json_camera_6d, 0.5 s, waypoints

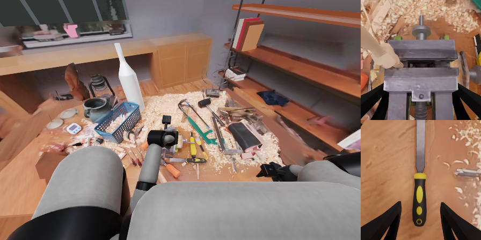R 350 269 545, -51 59 63, 3 -72 69, 49. L -69 95 710, 4 10 99, 100 5 -4, 74. Base. Camera 677, 0 -69 -72
{"right": {"position": [0.350, 0.269, 0.545], "rotation": [-0.861, -0.371, -0.347, 0.031, -0.721, 0.692], "gripper": 0.049}, "left": {"position": [-0.069, 0.095, 0.710], "rotation": [0.057, -0.993, 0.100, 0.998, 0.053, -0.044], "gripper": 0.074}, "base": [0.000, 0.000, 0.000]}

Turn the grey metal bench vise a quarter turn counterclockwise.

{"right": {"position": [0.350, 0.269, 0.545], "rotation": [-0.861, -0.371, -0.347, 0.031, -0.722, 0.692], "gripper": 0.050}, "left": {"position": [-0.069, 0.091, 0.713], "rotation": [0.052, -0.995, 0.090, 0.998, 0.048, -0.048], "gripper": 0.033}, "base": [0.000, 0.000, 0.000]}
